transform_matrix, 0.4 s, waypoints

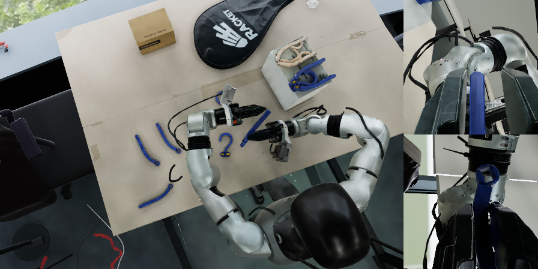R 246 11 161, 11 98 19, -18 -16 97, 11. L 309 -43 190, -18 -98 7, -34 13 93, 21. Camera 172 190 942, 17 -7 -98, -36 -93 0
right matrix: -0.978 -0.181 0.107 0.246 0.138 -0.164 0.977 0.011 -0.159 0.970 0.185 0.161; gripper: 0.011
left matrix: 0.924 -0.338 -0.179 0.309 -0.143 0.127 -0.981 -0.043 0.355 0.932 0.069 0.190; gripper: 0.021

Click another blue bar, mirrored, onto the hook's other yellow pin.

right matrix: -0.977 -0.018 0.214 0.238 0.214 -0.160 0.964 0.009 0.017 0.987 0.161 0.151; gripper: 0.000
left matrix: 0.881 -0.435 -0.185 0.301 -0.214 -0.017 -0.977 0.001 0.422 0.900 -0.108 0.173; gripper: 0.022
